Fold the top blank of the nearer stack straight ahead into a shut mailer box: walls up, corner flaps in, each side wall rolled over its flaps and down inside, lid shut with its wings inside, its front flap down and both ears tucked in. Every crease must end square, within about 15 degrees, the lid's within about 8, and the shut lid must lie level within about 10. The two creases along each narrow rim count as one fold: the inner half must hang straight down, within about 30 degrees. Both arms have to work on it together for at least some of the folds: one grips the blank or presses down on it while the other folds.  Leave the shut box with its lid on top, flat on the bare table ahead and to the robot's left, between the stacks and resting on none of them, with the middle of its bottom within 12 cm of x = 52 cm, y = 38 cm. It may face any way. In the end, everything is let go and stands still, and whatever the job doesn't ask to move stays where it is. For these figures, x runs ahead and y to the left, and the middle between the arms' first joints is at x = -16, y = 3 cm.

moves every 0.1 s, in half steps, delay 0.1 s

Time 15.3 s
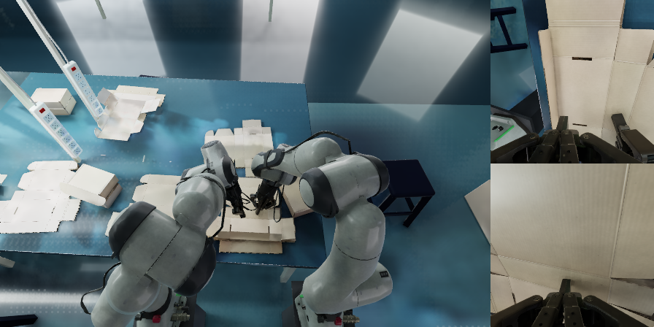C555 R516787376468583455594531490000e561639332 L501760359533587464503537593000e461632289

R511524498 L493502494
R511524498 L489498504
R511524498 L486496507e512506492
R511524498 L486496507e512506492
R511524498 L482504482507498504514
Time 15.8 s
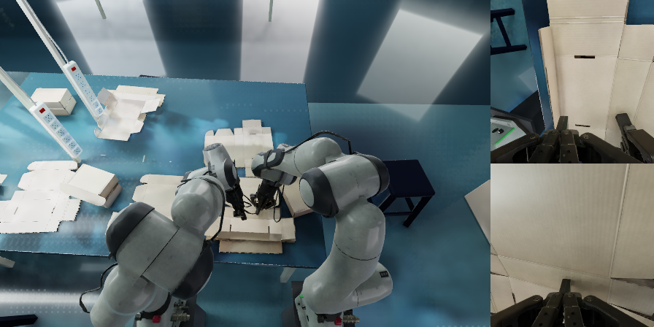C555 R516787376468583455594531490000e561639332 L502761357532588464504537593000e460631287

R511524498 L475512458515498505512
R511524498 L476524443521500507522
R511524498 L476534441527502508510
R511524498 L476538458526502510513
R511524498 L473538476526500510500
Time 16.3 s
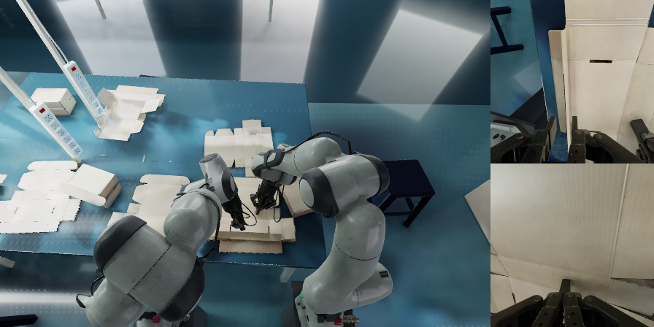C555 R516787376468583455594531490000e561639332 L501763349533589468503533594023e457630279

R511524498 L473536492523500509506
R511524498 L473536500521500507500
R511524498 L479538504515500505496
R511524498 L483538502511500505495
R511524498 L485534503509500504500
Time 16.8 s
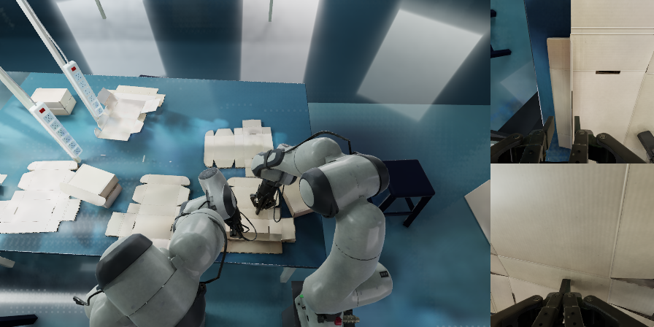C555 R516787376468583455594531490000e561639332 L499770344531592477502523597026e459632270

R511524498 L486524507507500504500
R511524498 L488522510505500503495
R511524498 L490520510504500501495
R511524498 L490522508
R511524498 L492522507
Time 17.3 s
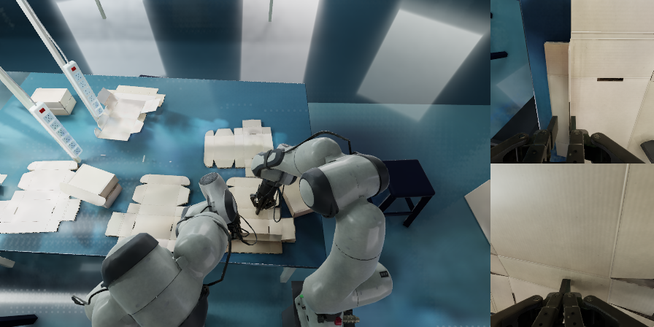C555 R516787376468583455594531490000e561639332 L498774343529593479501522598019e461633270

R511524498 L492520507504502501490
R511524498 L495518505504502501490
R511524498 L494514507504500501486
R511524498 L497510505502500500495
R511524498 L496508507502500498491
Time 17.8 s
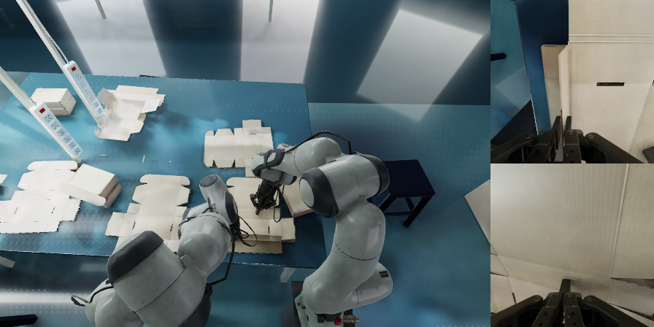C555 R516787376468583455594531490000e561639332 L498776343529594480501521598007e462634271

R511524498 L495506503500502500495
R511524498 L496506501
R511524498 L496506499
R511524498 L496504499
R511524498 L496504501
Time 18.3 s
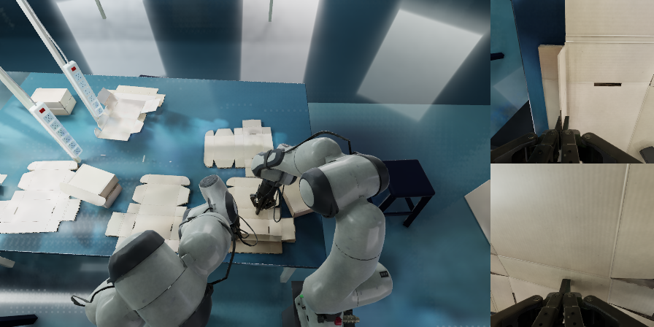C555 R516787376468583455594531490000e561639332 L498777344529594480501520598003e462634272

R511524498 L496502501
R511524498
R511524498
R511524498
R511524498
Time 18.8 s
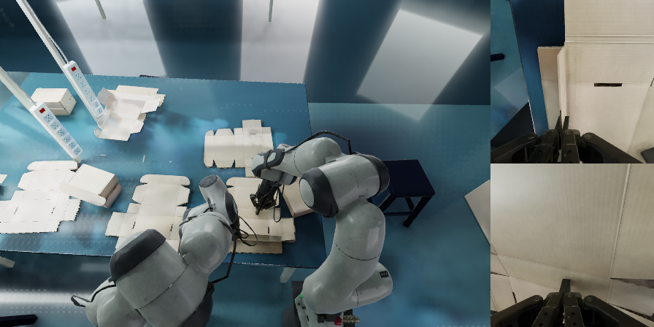C555 R516787376468583455594531490000e561639332 L497777344529594480502520598003e463634272

R511524498
R511524498 L495490503
R511524498 L492482507
R511524498 L494466511496500501497
R511524498 L494452517494500501497
R511524498 L494440527491500504497
R511524498 L494432536489500506497
